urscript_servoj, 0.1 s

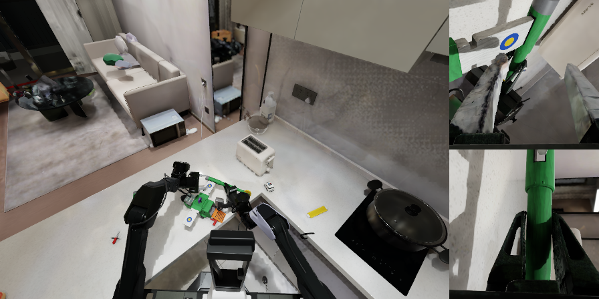R joints 35 155 -84 -72 -5 -86, 536 23 74, 87 49 -12, 17 -7 98, 21. L joints -13 127 -91 4 -25 -99, 516 139 130, 49 -57 -65, 79 -2 61, 56. Camera -50 2 966, 70 3 -72, 4 -100 0
servoj([0.6062, 2.7024, -1.4738, -1.2526, -0.0877, -1.4981]) # right
rq_move(203) # right
servoj([-0.2239, 2.2252, -1.5820, 0.0619, -0.4416, -1.7195]) # left
rq_move(113) # left

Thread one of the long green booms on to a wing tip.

servoj([0.6221, 2.6921, -1.4464, -1.2753, -0.1031, -1.4990]) # right
rq_move(234) # right
rq_move(114) # left
